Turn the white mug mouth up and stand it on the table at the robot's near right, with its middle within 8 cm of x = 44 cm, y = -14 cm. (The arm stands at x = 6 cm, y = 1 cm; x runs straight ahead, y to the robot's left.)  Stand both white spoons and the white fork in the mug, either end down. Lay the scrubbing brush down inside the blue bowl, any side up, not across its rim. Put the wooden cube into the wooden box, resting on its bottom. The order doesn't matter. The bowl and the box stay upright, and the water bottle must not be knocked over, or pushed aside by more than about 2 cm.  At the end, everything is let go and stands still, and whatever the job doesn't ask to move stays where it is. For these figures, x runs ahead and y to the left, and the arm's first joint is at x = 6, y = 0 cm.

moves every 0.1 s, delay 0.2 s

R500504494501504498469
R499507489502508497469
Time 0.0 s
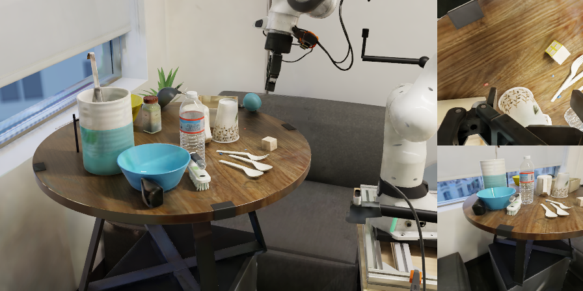C522 R536610615483595475496474404088e654531577

R499513480504515495472
R499517475507520493483
R500519472508523492493
R502520472509524492500
R503519474509524493500
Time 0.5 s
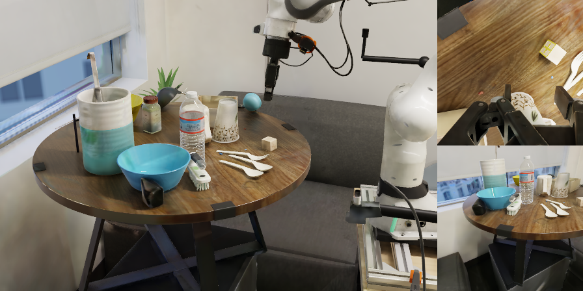C522 R535613608486597478482476405057e654531575

R504519476510524493500
R504517479510523493500
R504515483509521494500
R503512487508518496500
R502508495506513498500
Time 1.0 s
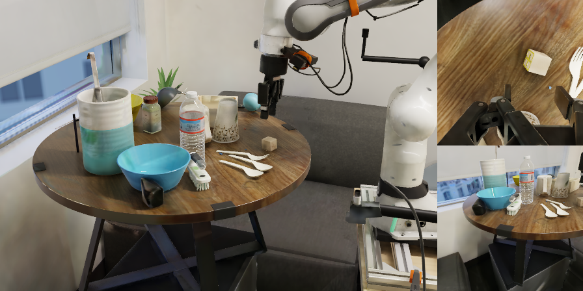C522 R535621596494599490454488412057e652530570

R502506498505511498500
R501505499505510498500
R501505499505509498500
R500506498505508498500
R500507498505508498500
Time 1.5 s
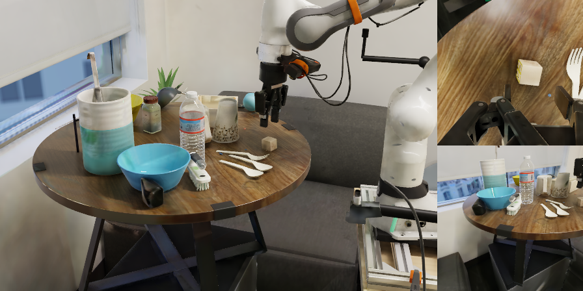C522 R535624591497600494441494419057e652530567

R500507498505508497500
R499507499505508498500
R499505501504506498500
R499504504504504499500
R499502506503503499500
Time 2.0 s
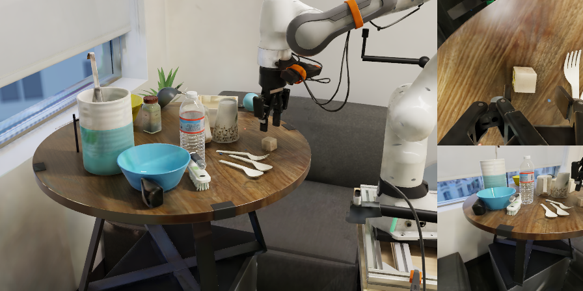C522 R536626588499600497435497424057e651530566

R499501506503502500500
R499501506503502500500
R499501506503501500500
R499501505
R499501503
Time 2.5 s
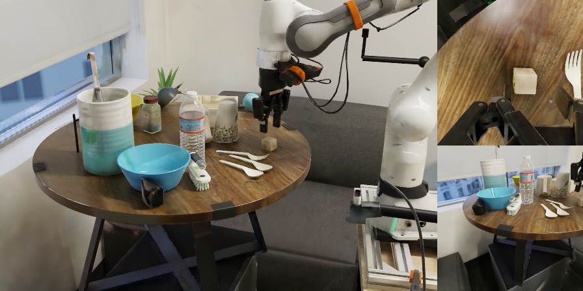C522 R536626588500600498433499426057e650530565

hold
hold
hold
hold
R500507500
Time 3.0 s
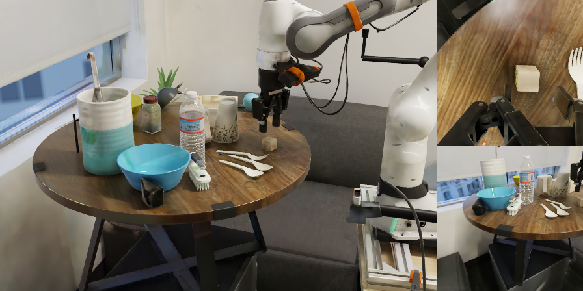C522 R535627589500600500433500426057e650530565

R500515500
R501520501
R501521501
R501518500
R501511500
R500509500500499500500
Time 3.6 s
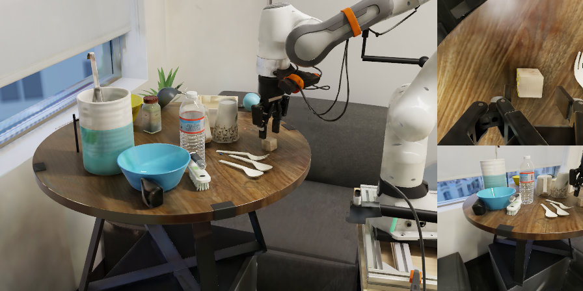C522 R535632589500600500433500426057e648529565

R500508500
R500508500
R501509500
R501510501
R501507501
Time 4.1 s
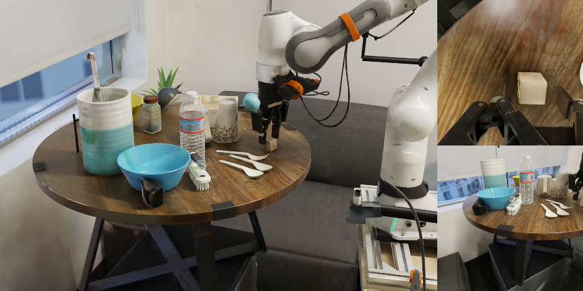C522 R535636589500600500433500426057e646529566

R501505500
R500502500
hold
hold
hold
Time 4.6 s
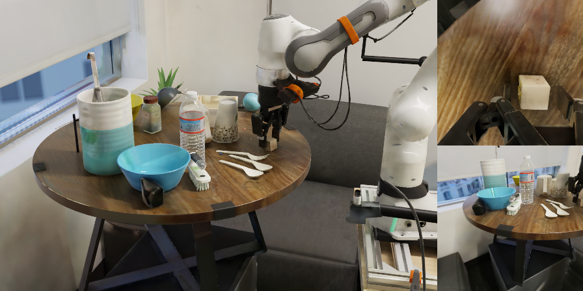C522 R535638589500600500433500426057e646528566

R500500500500498500460
R500500500500498500460
R500499500500498500460
R500499500499499500460
R500499500499499500466
R500499500499499500469
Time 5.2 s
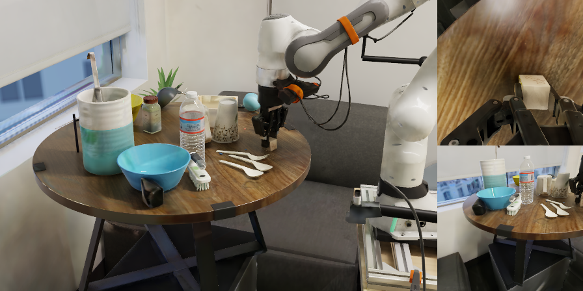C522 R535638589500600501433501426032e646528566

R500499500499499500469
R500499500499499500469
R500485501
R500471503
R497458521499502500490
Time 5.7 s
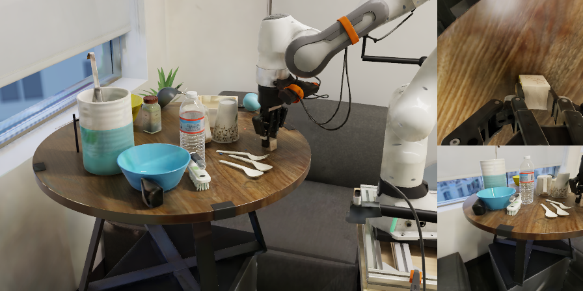C522 R535638589500600501434501425031e646529566

R495450539500503500490
R494455549500504499490
R495465550500503498490
R494474547499503497490
R495484534499502497490
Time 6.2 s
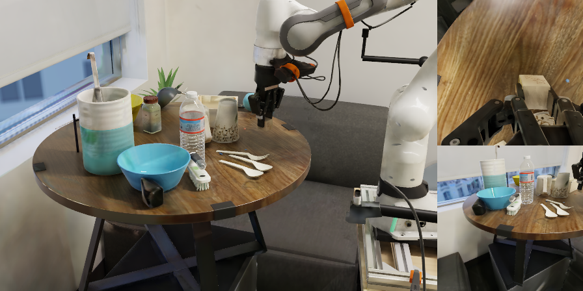C522 R533625600498600500432499426031e646529566

R490486533499502497490
R487485534500502497490
R485482538500502496490
R487485531500502496490
R483485531499502496490
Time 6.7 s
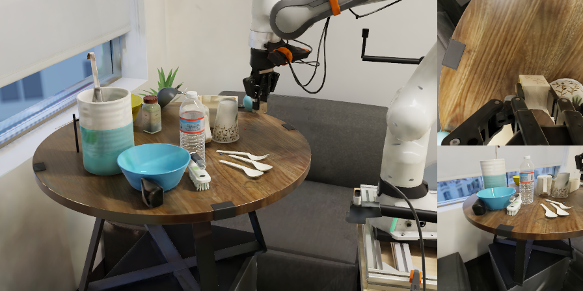C522 R529618614497600501430498429031e641527569

R478485532499502497490
R474483535499502497490
R478486529499502497490
R474487527499502496490
R470487526499502496490
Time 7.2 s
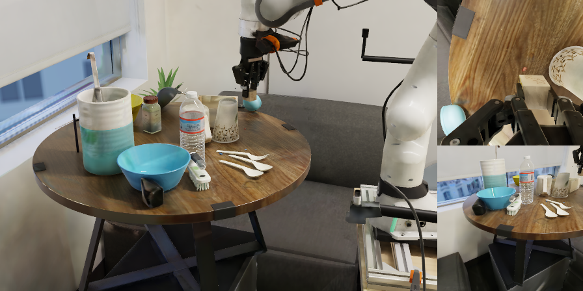C522 R521613628497600500428498431031e630526574

R465486527500502496490
R471488522500502497490
R469493523499503497490
R466496524499503497490
R462498526499504497490
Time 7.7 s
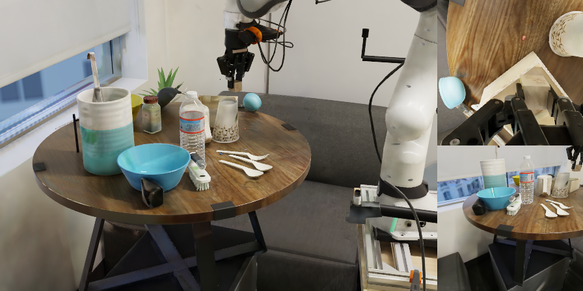C522 R512610636497600501426499432031e619526580

R468498520499504497490
R476513514499504497490
R483526508498505497490
R488535504498505498490
R490539502499505499490
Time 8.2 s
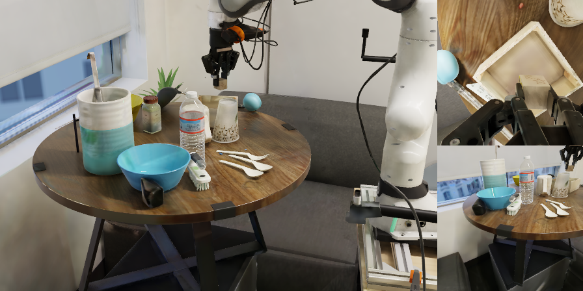C522 R501612644499600501425500434031e607528586

R492538499499505500490
R495534497499505501490
R497524495500505501490
R498518494500505501490
R499514494500504501490
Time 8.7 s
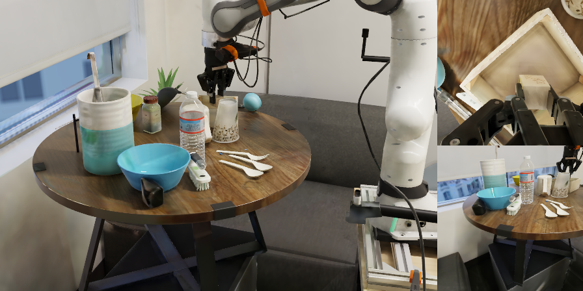C522 R499627647501600500424501434031e600531589

R499512494500504501490
R499511494499504501490
R498510494499504501490
R498509495499504501490
R497509495500504502490
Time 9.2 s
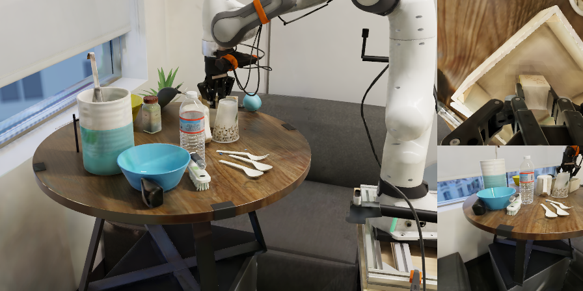C522 R499633647501600500424501435031e599531589

R498509495500504502490
R498506494499504501490
R499503494499504501490
R498500494499504501490
R497499494499504501490
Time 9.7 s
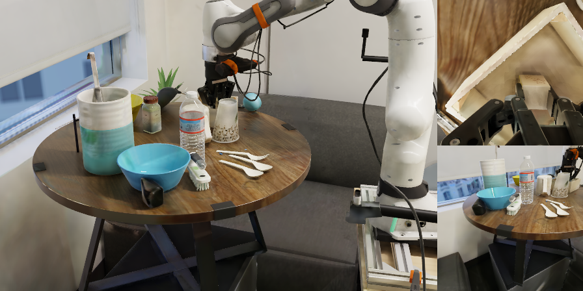C522 R499636647501600501424501435031e598532590

R497499494499504501490
R497499494499504501490
R497499494499503501490
R498499495
R499499496
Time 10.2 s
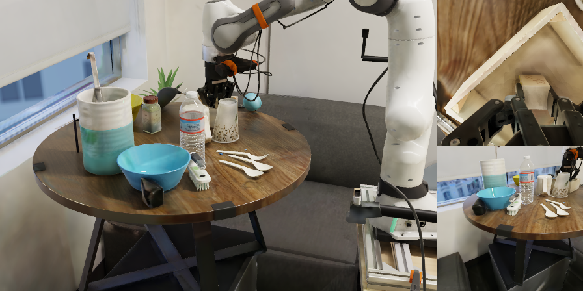C522 R499636646501600500423501436031e598532590

R500499498
hold
hold
hold
hold
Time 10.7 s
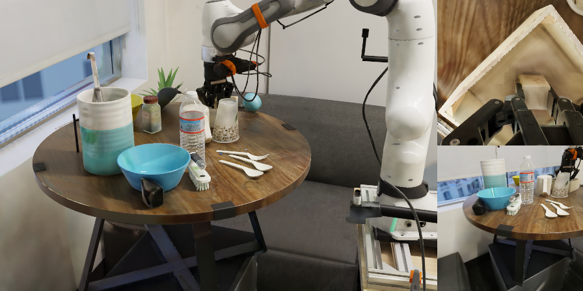C522 R498636645501600500422500438031e598532590

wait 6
R501499499500500500514
R500499500500500500514
R500499500500500500514
R500500500500500500508
R500486500
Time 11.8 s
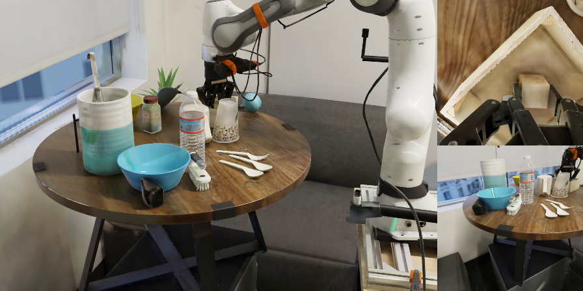C522 R499636645500600500422500438041e598531589

R500473500
R500452495
R500436489500502499500
R499433472500503499500
R498437457500505498500
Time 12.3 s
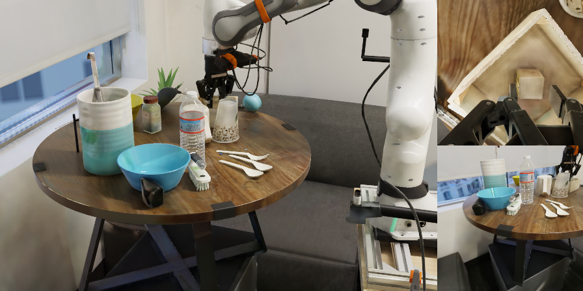C522 R498626644499600500422499437045e602530587

R498446445500505498500
R497453440500505497500
R498456440500505497500
R498457441501506497500
R498458442501506497500
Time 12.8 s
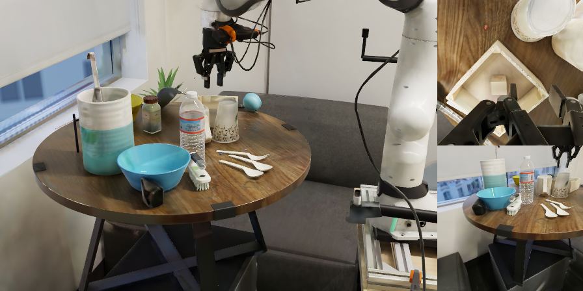C522 R496606627497600499420497441045e609527582

R497458441501506497500
R497465447501506497500
R497472453501505497500
R497478458501505497500
R498486472501504496500
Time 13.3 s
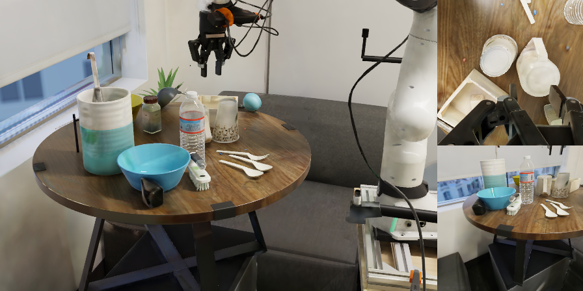C522 R495592603497600499417497445045e615526577

R498488471501504497500
R497489468500504497500
R497488461500505497500
R498489469500504497500
R497491466500504497500
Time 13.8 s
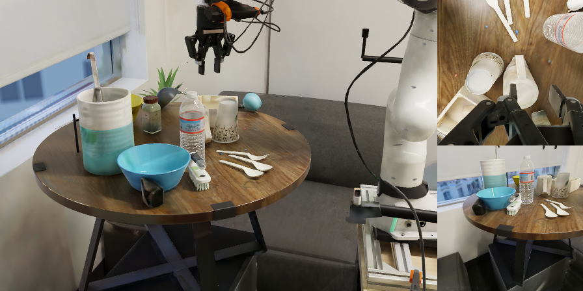C522 R494587589497600500415498448045e615526576

R497493464500504497500
R496495458500505497500
R496496466500504497500
R496499465500504497500
R495501463500504497500
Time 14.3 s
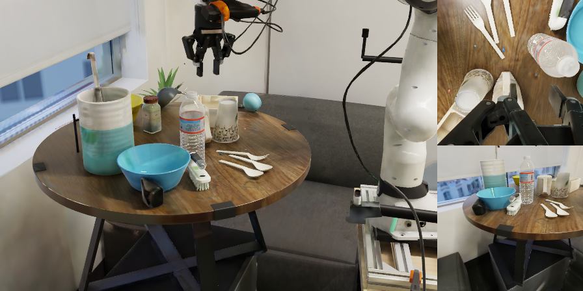C522 R493584574497600500413498451045e615526574

R493503458500504497500
R493503467500504497500
R491505465500504497500
R490508464500504497500
R489510459500504497500
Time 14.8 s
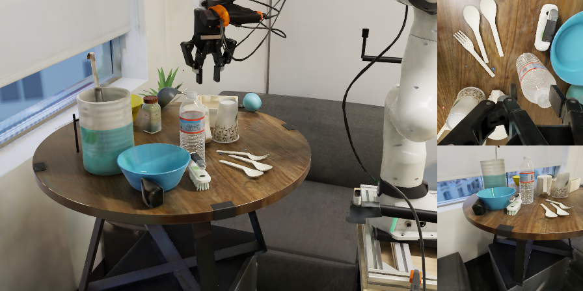C522 R493585559498600500412498453045e614526572

R489508467500504497500
R488515469500504498500
R487521471500504499500
R486528468500505499500
R488524476501504499500
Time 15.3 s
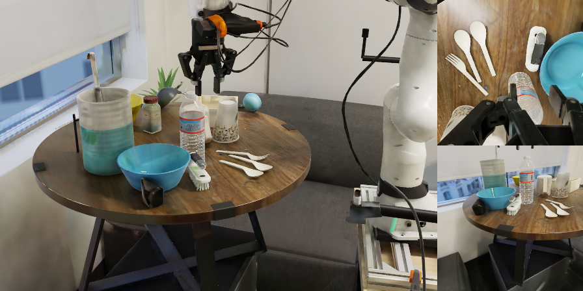C522 R493588546499600500410499456045e611527571

R490531482501504499500
R491537488501504500500
R492543491502504500500
R494537494502504499500
R494533497502503499500
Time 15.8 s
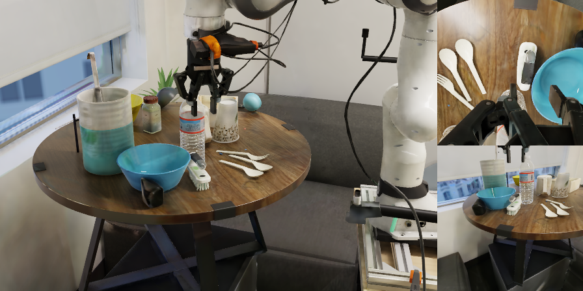C522 R491598537500600498409499459045e608527570

R494528500502503500500
R493525501502503501500
R494523502502502500500
R494520502502502500500
R494517502502502500500
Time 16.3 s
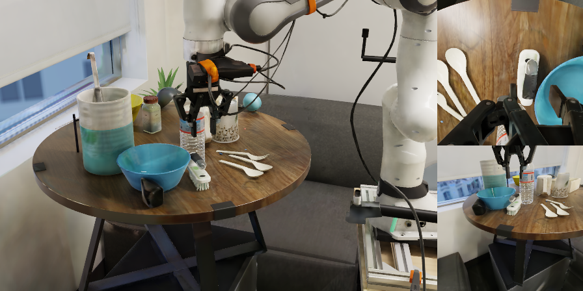C522 R491610535500600498408500462045e606528570

R494515501502502500500
R493514501503502500500
R493514501
R493514501
R493511502
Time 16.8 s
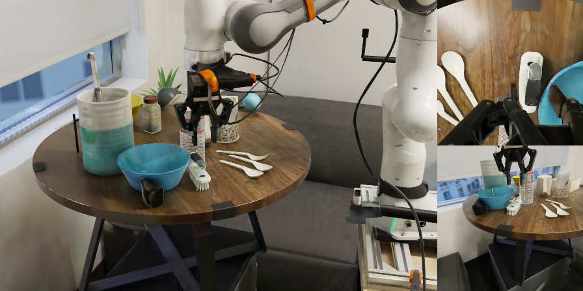C522 R492615535501600498407500463045e606528570

R493508502
R493506502
R493504502
R493504502
R493504501
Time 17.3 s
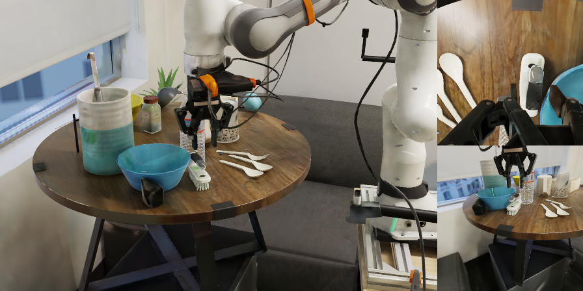C522 R492617535501600498407500463045e605528570

R494502500
R495500500
R496498500
R498498501
R500498501
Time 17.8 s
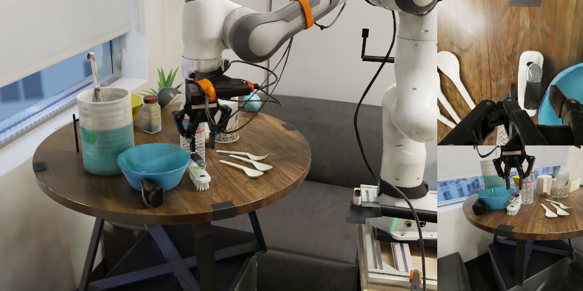C522 R490618535500600500407500464045e603528570

hold
R502500501
R502500501
R502500501
R502500501
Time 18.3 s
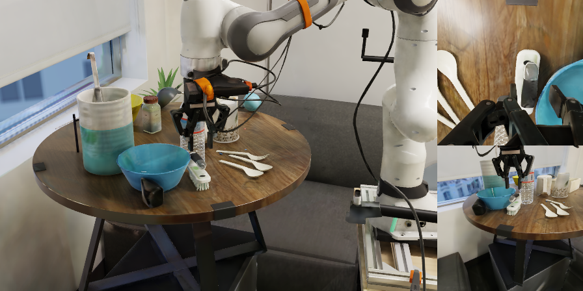C522 R489618536500600500407500464045e603529570

R502500501
R502500500
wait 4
R501507495499502500488
R502513491499504500488
R502514490499504500492
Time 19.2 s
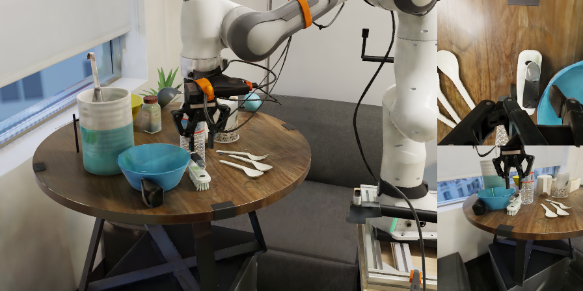C522 R490618536501600500407501464043e603529570

R501518491500503501500
R500519493
R499519495500502502500
R499516496500502503500
R498515497500501503500
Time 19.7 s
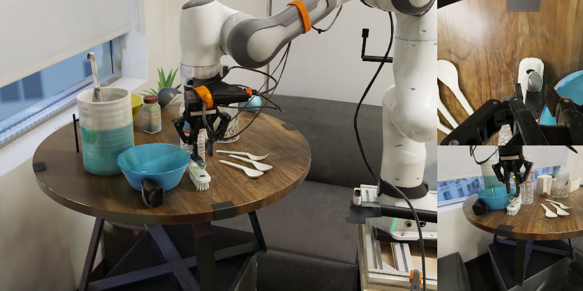C522 R491622533502600500406502467034e601529569

R498514498500501503500
R499514498
R499514498
R499513498
R498510498
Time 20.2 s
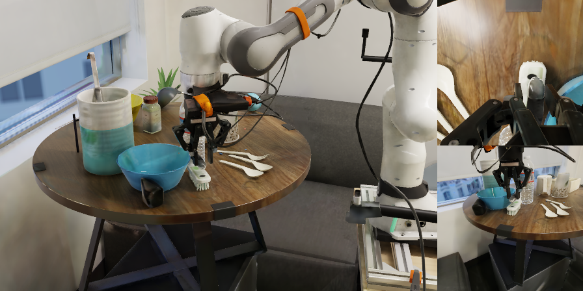C522 R491626533503600500405503467034e600529569

R498508498
R498505498
R498505498
R498504498
R499504498
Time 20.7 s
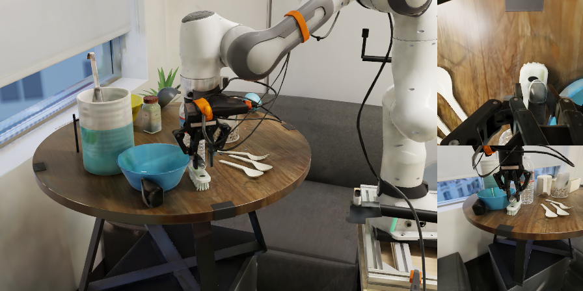C522 R491628533503600500405503467034e600530569

R500504498
R501502499
hold
R500499502
R501498503
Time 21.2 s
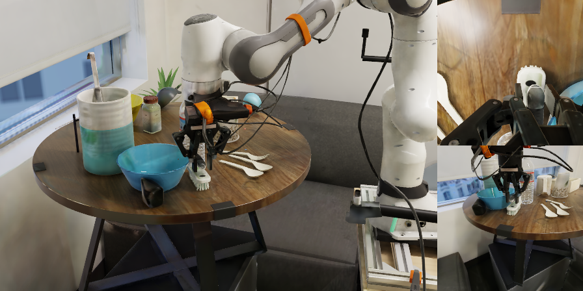C522 R490630532500600500405501468034e600530569

R501498502
R502498501
R502498500
R502498500
hold
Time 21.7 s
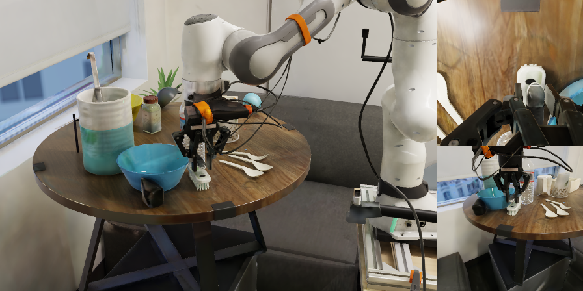C522 R490629533500600500405500468034e600530569

hold
hold
hold
hold
R499500500499500500465
R499500500499500500465
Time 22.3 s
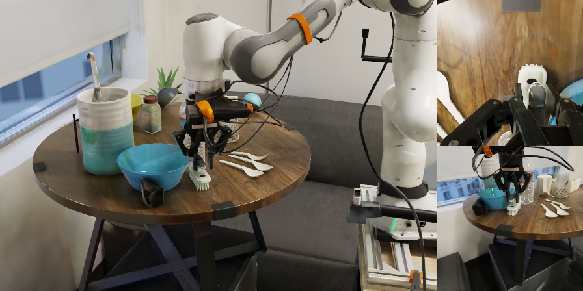C522 R490629533500600501405500468034e601529569

R499500500499500500469
R500500499499500500479
R500500499499499500482
R500499499499499500482
R505488501499499500482
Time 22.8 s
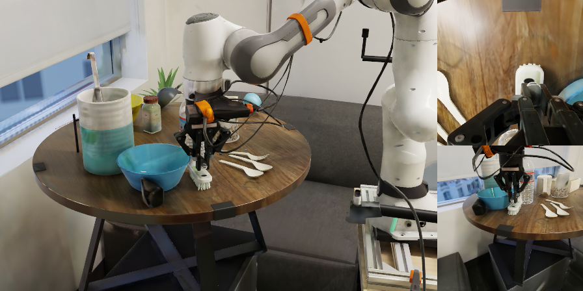C522 R490629533500600501405500468018e601529569

R511476503
R511457504499493499490
R512442504500488498490
R494438501500482498490
R475441498499478498490
R460461496499476498490
R450480495499475497490
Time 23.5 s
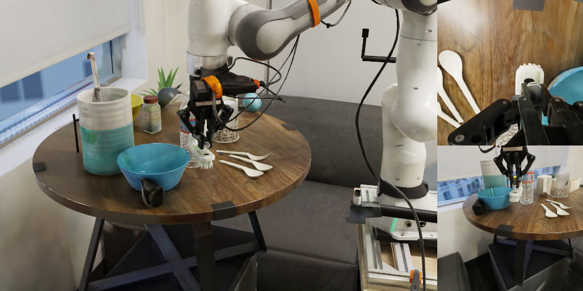C522 R491613534498600501409499458018e606528569

R454497496500480496490
R454514497501482495490
R454525498501482496490
R458526498501483496490
R465530498501487497490
